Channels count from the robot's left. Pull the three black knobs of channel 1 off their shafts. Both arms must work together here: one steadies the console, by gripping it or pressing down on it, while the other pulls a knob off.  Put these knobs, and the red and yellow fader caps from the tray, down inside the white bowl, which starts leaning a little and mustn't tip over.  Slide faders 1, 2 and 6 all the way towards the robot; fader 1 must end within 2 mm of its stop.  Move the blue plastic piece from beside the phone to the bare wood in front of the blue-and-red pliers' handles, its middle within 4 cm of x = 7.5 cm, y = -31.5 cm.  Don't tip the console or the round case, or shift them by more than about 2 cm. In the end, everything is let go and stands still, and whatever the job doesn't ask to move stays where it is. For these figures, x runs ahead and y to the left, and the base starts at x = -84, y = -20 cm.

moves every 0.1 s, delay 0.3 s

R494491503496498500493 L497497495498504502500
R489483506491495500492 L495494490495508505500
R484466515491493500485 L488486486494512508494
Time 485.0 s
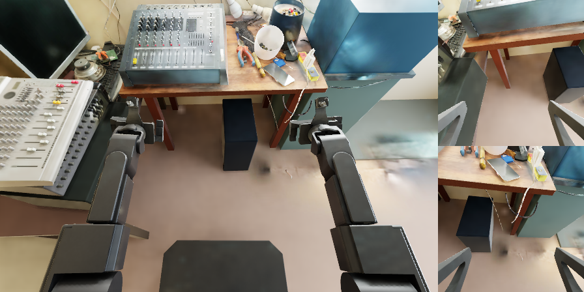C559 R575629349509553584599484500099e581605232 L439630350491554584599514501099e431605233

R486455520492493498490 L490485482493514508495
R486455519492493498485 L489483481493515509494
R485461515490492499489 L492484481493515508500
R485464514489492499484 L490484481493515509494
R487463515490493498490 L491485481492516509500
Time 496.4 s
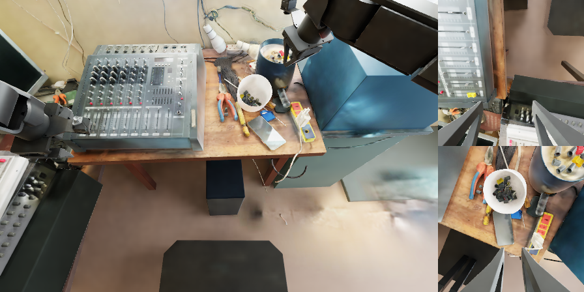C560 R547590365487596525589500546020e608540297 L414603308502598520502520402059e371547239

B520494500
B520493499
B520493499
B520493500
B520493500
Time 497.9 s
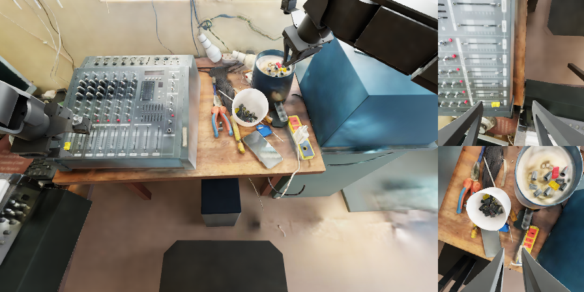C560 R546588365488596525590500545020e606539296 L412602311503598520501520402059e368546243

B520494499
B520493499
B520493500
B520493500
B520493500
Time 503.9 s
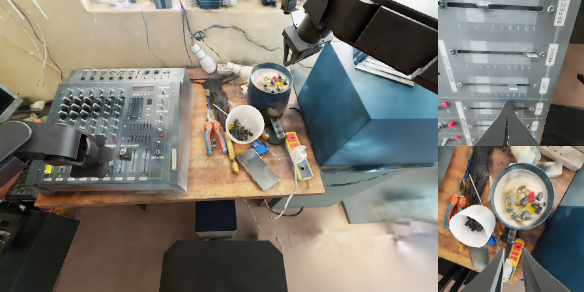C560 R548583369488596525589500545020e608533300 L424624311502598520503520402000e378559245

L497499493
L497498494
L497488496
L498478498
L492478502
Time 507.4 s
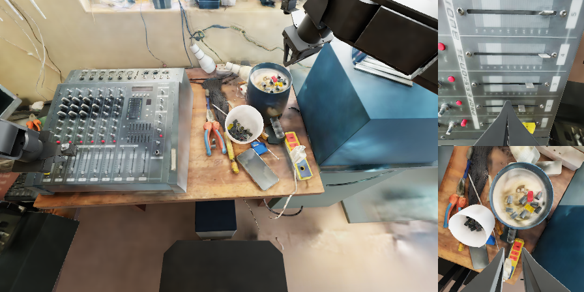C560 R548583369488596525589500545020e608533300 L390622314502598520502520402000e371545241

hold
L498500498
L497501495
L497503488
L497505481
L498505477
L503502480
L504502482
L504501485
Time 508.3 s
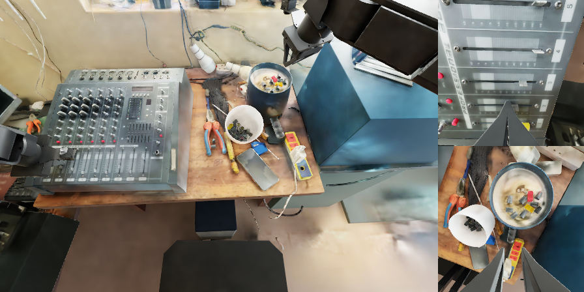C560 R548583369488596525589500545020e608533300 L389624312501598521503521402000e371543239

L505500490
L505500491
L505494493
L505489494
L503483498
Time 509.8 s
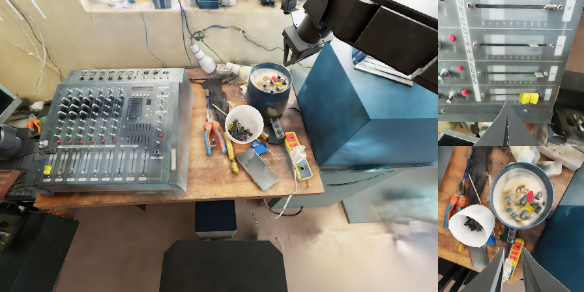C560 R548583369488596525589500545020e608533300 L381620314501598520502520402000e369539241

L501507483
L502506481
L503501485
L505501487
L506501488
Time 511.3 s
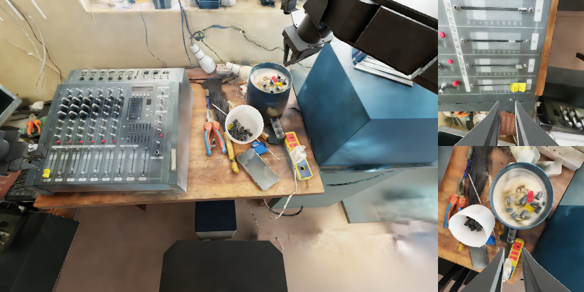C560 R548583369488596525589500545020e608533300 L380612310500598518502518402021e368533237

L507494501
L506494501
L506494501
L506495501
L504496500
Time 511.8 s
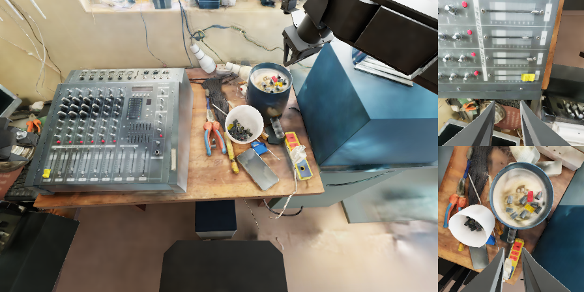C560 R548583369488596525589500545020e608533300 L380607312500598519502519402030e367531237

L502498499
hold
hold
hold
hold
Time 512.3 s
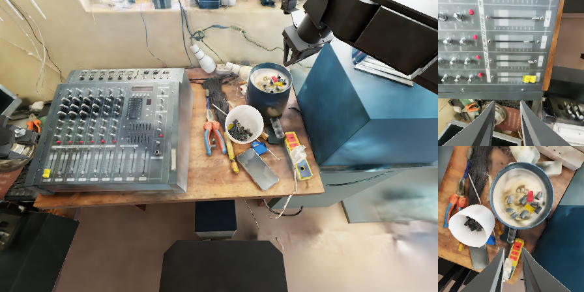C560 R548583369488596525589500545020e608533300 L381605312501598520502520402030e367531237

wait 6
R501510511
R501520522501501499500
R501525526500503498500
R495527525
R495528527501501498500
R499529528501503498500
R499530525
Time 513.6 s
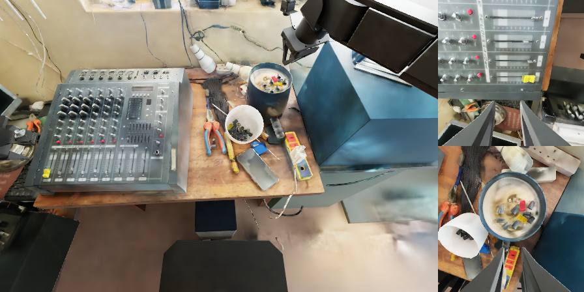C560 R549588377488595527589499545020e604534303 L381605312501598520502520402030e367530237

R499529522499502498500
R500522515500502497500
R499520509
R498519505
R496521502
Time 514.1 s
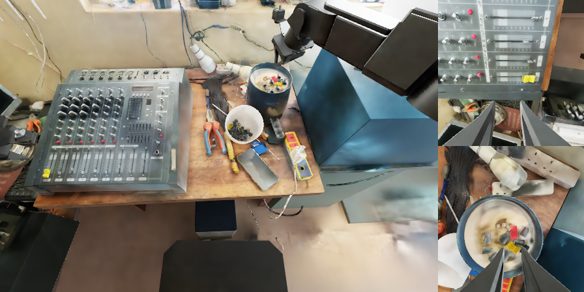C560 R549599389490595530590496543020e592537308 L381605312501598520502520402030e367530237

R494520500
R494517499
R494514499
R494514498
R493515497
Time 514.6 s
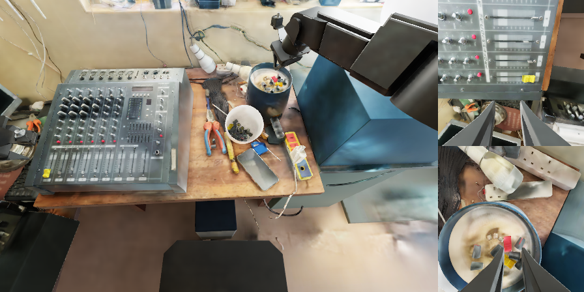C560 R550605393491595531591495542020e587538310 L381605312501598520502520402030e367530237

R493516496
R493514496
R493511496
R492508497
R492507497
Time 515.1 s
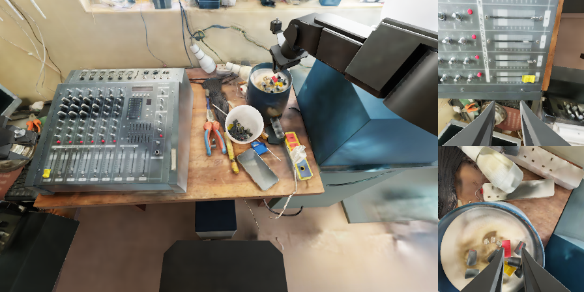C560 R550609393491595531591495541020e585539310 L381605312501598520502520402030e367530237

R492507497
R492506497
R492506497
R493505497
R497503499
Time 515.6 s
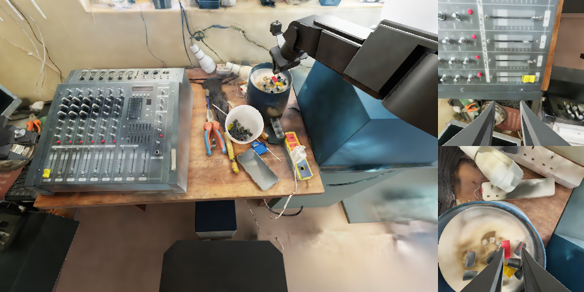C560 R550610393491595530591495541020e585540310 L381605312501598520502520402030e367530237

hold
hold
hold
hold
R499502500
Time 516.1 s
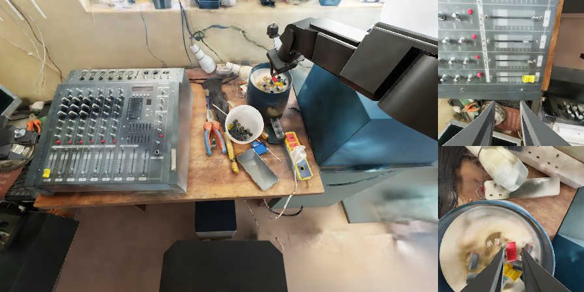C560 R549611392491595530590495542020e583540311 L381605312501598520502520402030e367530237

R499505500
R499508500
R500510499
R501508498
R502504499
R502502500
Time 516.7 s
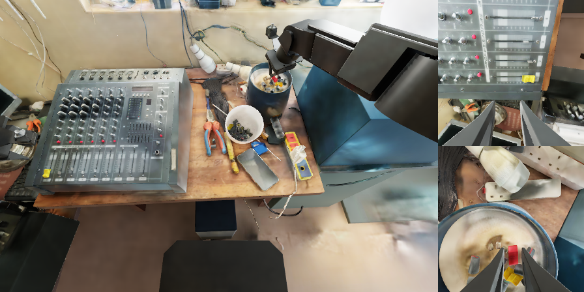C560 R548613393491595530590495543020e582541311 L381605312501598520502520402030e367530237

hold
hold
hold
hold
R500500500500500500495
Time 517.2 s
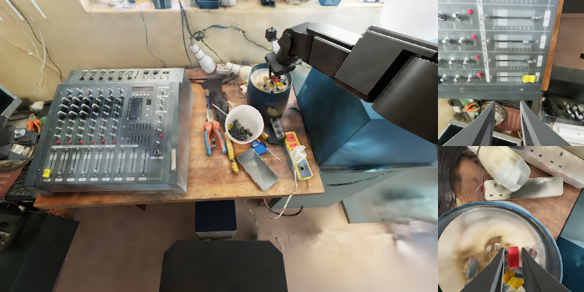C560 R548614393491595530590495543020e582541311 L381605312501598520502520402030e367530237

R500500500500500500495
R500500499500500500491
R500500500500500500492
R500500499500500500494
R500500499500500500495
R500500500500500500495
R501501500500500500495
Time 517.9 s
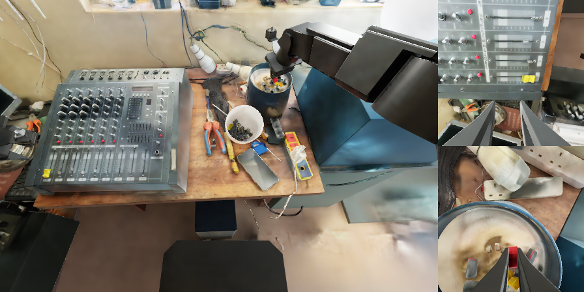C560 R548614393491595530590495542010e582541311 L381605312501598520502520402030e367530237

R502495502500500500505
R502490505
R502484507
R501481509
R499463509
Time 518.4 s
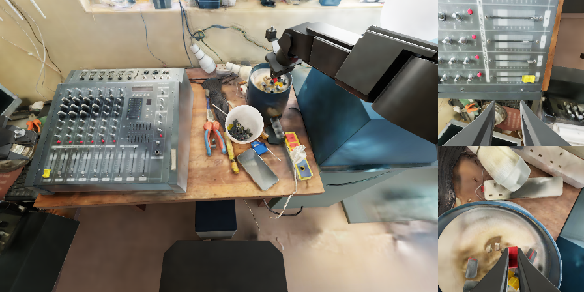C560 R548614392491595530590495543010e582541311 L381605312501598520502520402030e367530237

R497449507
R495458507503499503500
R501475507503500503500
R505492503
R507495502
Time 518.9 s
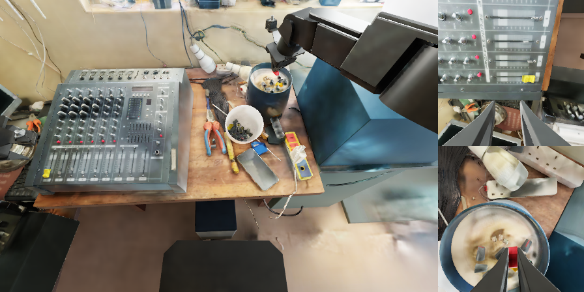C560 R547605393493596528590494544010e583537311 L381605312501598520502520402030e367530237

R508495503
R508495503
R506495503
R503497501
R501498501
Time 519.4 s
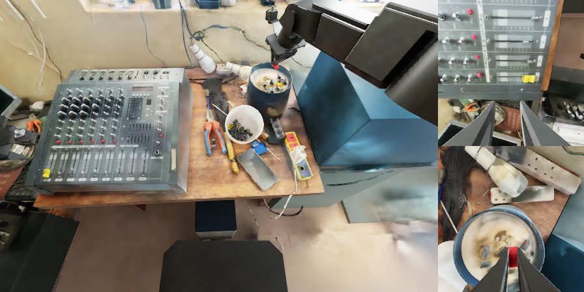C560 R546601394492595529590495544010e584535312 L381605312501598520502520402030e367530237

R501498501
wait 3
R493500488502497498500
R486501475503495496500
R479505467503491496500
R473515461501489496500
R475515459501489494500
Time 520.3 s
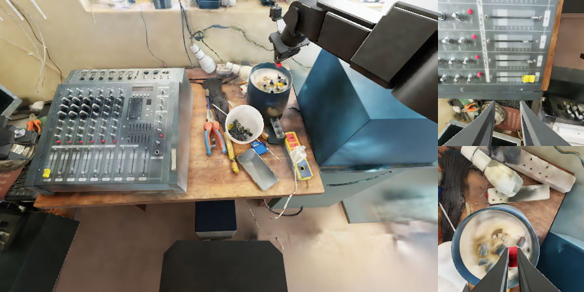C560 R548599393493595532591493541010e587536310 L381605312501598520502520402030e367530237

R477511460502490494500
R476510461502490495500
R475511460502490496500
R477512459501490495500e504516493
R478512459501490495500
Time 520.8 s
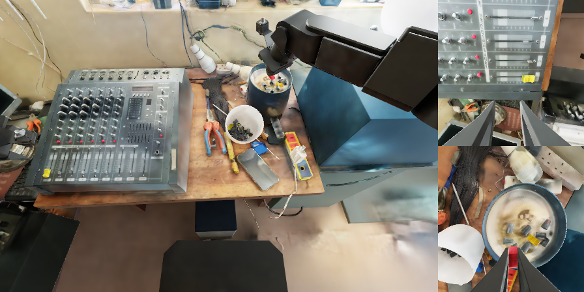C560 R539600378496593536585484551010e595540306 L381605312501598520502520402030e367530237

R477512460501491497500
R478510460502491495500
R479512460502491495500
R477516459501490496500
R480524466501491496500
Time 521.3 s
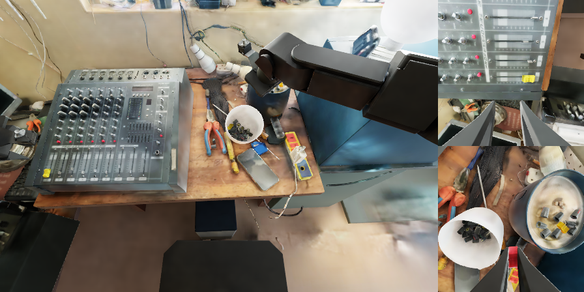C560 R530602362499592539576475560010e596544304 L381605312501598520502520402030e367530237

R480530474501492497500e486511502
R484538486500495498500e483514502
R484541494499495498500
R490544502498498498500
R496543504
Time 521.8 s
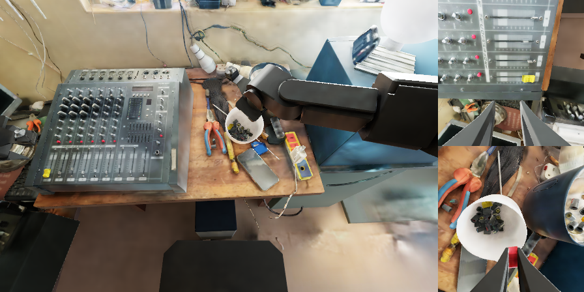C560 R524609350500590544568468565010e595548303 L381605312501598520502520402030e367530237

R496537504
R494530501
R493526499
R492523498
R492521497
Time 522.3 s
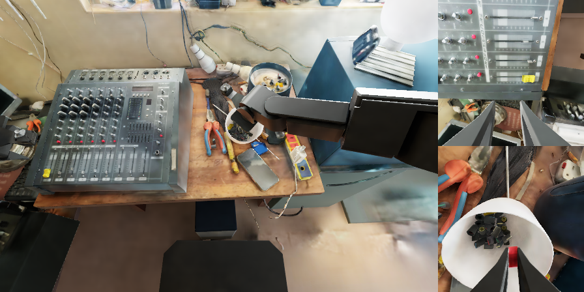C560 R523624353501590544567467567010e589554303 L381605312501598520502520402030e367530237

R491520494
R490518493e491513496
R490517493
R490514496
R490511499
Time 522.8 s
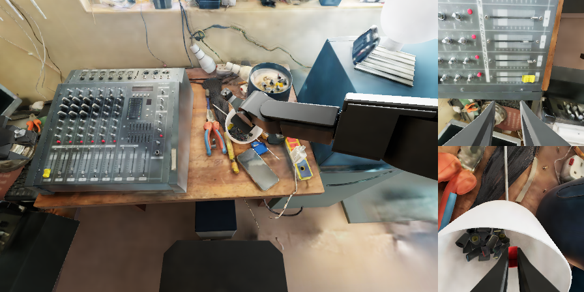C560 R523631355501590544567467567010e586557303 L381605312501598520502520402030e367530237

R490509498
R490508496500499501514
R489506494500498501510
R489505494499498501505
R489505494
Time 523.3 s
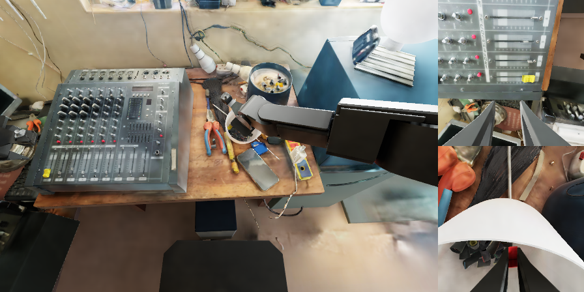C560 R524635356502590543567467567014e584559302 L381605312501598520502520402030e367530237

R489504495
R491504496
R496502498
hold
hold
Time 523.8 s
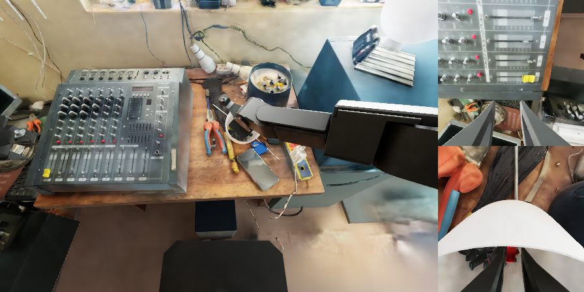C560 R521636355500591542566468568020e584560302 L381605312501598520502520402030e367530237

hold
R500486495
R500470490
R497450485
R502436488503499501500
R504436494503498502500
R503444495502496502500
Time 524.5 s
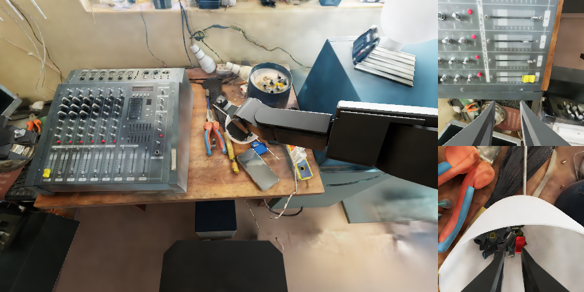C560 R520632350502592540566469569020e585559302 L381605312501598520502520402030e367530237

R512460505500496502500
R517470514499494502500
R527479528499495501500
R531487535498495501500
R535491540498497500500
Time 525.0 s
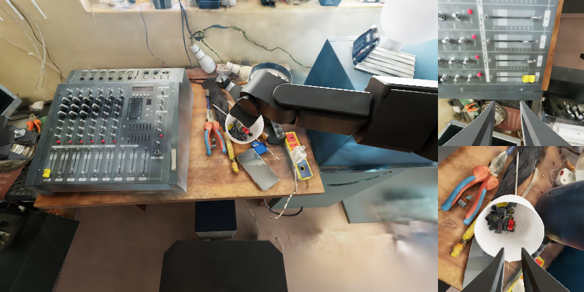C560 R521609346496592540562471573020e594549303 L381605312501598520502520402030e367530237

R536492540498498500500
R535491540499497500500
R536492540499497500500
R537492540498498501500
R537493539497498500500
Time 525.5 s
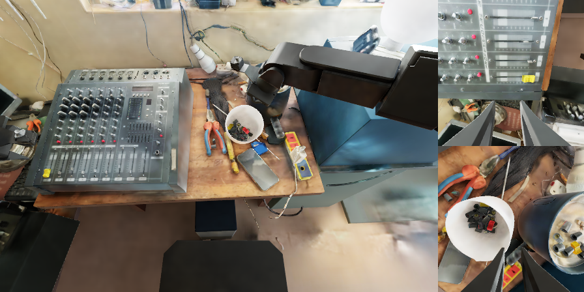C560 R529606360487594533549477584020e599539304 L381605312501598520502520402030e367530237

R535493539498497500500
R527495536498497500500e484488511
R520498530498498499500
R514498524500499500500
R511499518
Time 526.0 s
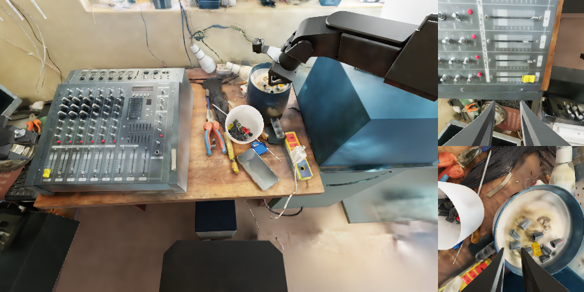C560 R543604375481595526539483591019e598532306 L381605312501598520502520402030e367530237

R509502513501501499500
R505508507
R503507506500499499500
R502504503
R504503502
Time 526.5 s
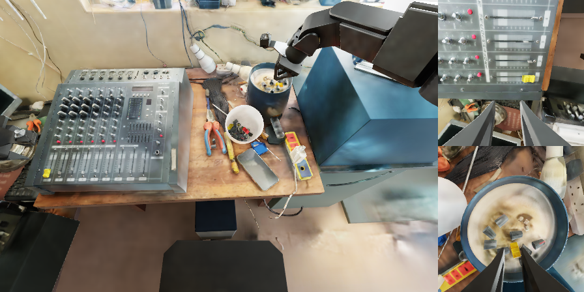C560 R548607383479595524537485592019e591531310 L381605312501598520502520402030e367530237

R502504501
R501507501
R500509500
R499509498
R500506497
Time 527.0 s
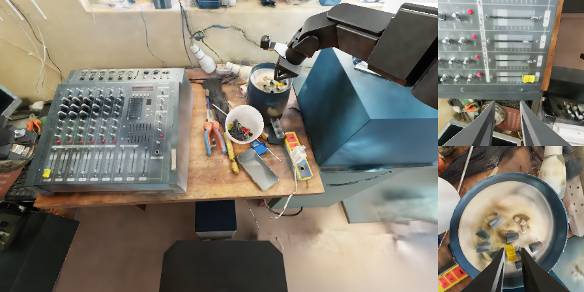C560 R548609385478594525536484592019e589531311 L381605312501598520502520402030e367530237

R500504498
R500502499
R500502499
R500502499
hold
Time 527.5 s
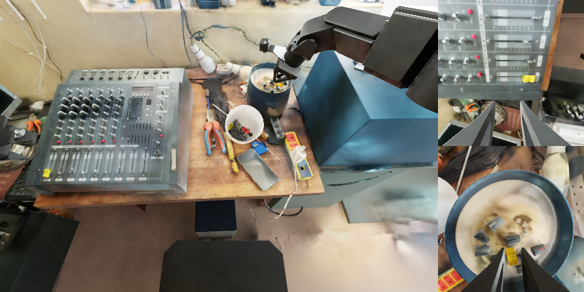C560 R548611385478595524536485592019e587532311 L381605312501598520502520402030e367530237

hold
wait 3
R500502500
R500505499
R500508499
R501510498
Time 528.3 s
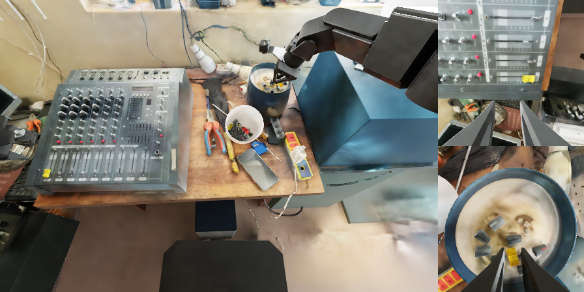C560 R548611384479595524536484592019e587532311 L381605312501598520502520402030e367530237

R501511498
R501507499
R501504499
R501502500
R501502499
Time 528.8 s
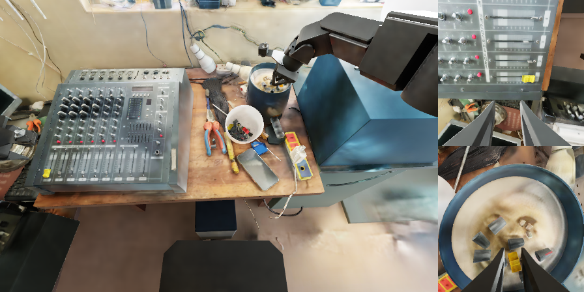C560 R548614384479595524535484592019e586533312 L381605312501598520502520402030e367530237

hold
hold
hold
hold
hold
hold
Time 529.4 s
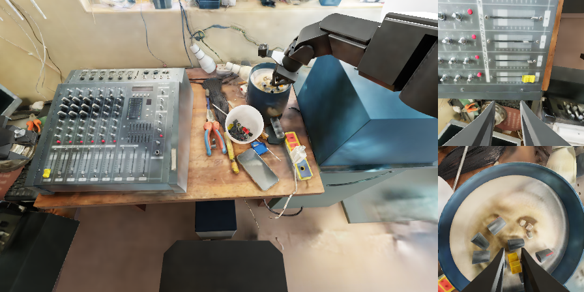C560 R548614384479595524536484592019e585533312 L381605312501598520502520402030e367530237

hold
R503500500
R505500500
R507500500
R507500500
R507500501
R508500501
R508500501
R507500501
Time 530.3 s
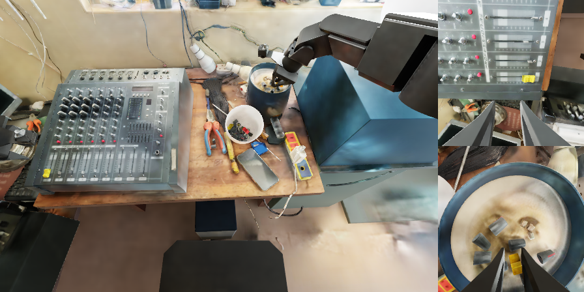C560 R548615384478595524535485592019e585533312 L381605312501598520502520402030e367530237

R507499501
R507499501
R507499501
R505499501
R503499501
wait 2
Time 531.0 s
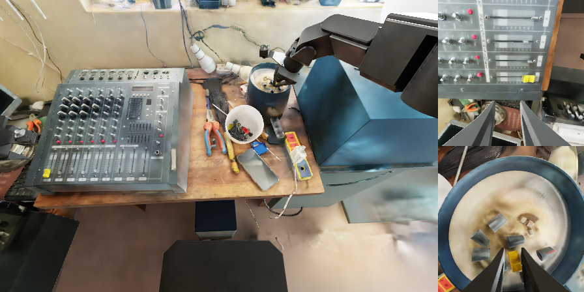C560 R549615384479595524535485592019e586533311 L381605312501598520502520402030e367530237

hold
R501499501500500500495
R501500500500500500495
R500500501500501500492
R498500500500500500493
R498499500500500500495
R498499500500500500495
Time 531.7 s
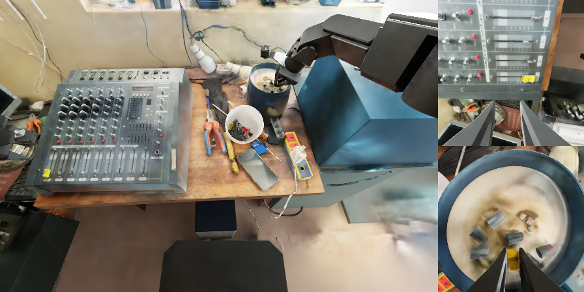C560 R550615384479595524535485592013e586533311 L381605312501598520502520402030e367530237

R497500500500500501495
R498494502500500500505
R498488504
R497483505
R496478507
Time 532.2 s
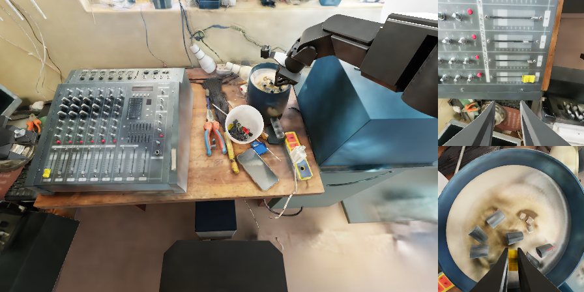C560 R550615384480595524535485592011e586533311 L381605312501598520502520402030e367530237

R495466505
R494456503
R493465504502499503500
R493482504502499503500
R494496500
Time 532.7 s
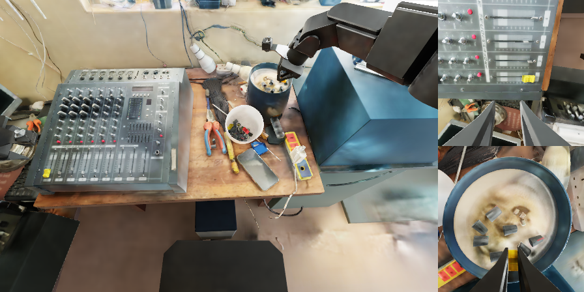C560 R551608384482596522536486592011e588530311 L381605312501598520502520402030e367530237

R495498499
R495499499
R497499500
R498500500
hold
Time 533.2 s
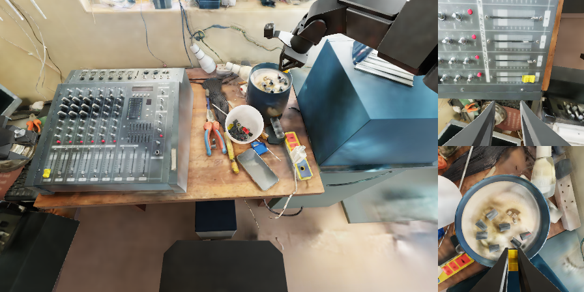C560 R550601385481595524536484592011e591527311 L381605312501598520502520402030e367530237

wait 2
R491502488501505500500
R482503475502510500500
R475507463501505501500
R472507462501504502500
R472502466503507502500
R473501465503507501500
